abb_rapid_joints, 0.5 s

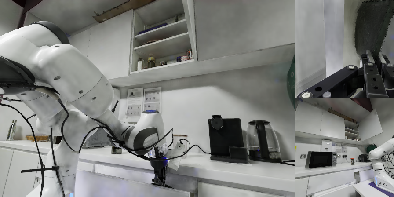R joints 20 -61 -102 -157 -77 148 -106, 276 -311 316, 47 3 -88, -88 -2 -47, 6. Camera -373 -580 529, 85 47 25, 48 -88 3
MoveAbsJ [19.8,-61.2,-102.1,-156.6,-77.5,148.1,-106.5], vmax, fine, tool0;
g_MoveTo 5.6;

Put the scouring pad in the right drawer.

MoveAbsJ [19.3,-61.1,-101.8,-156.9,-77.9,148.0,-106.4], vmax, fine, tool0;
g_MoveTo 22.4;
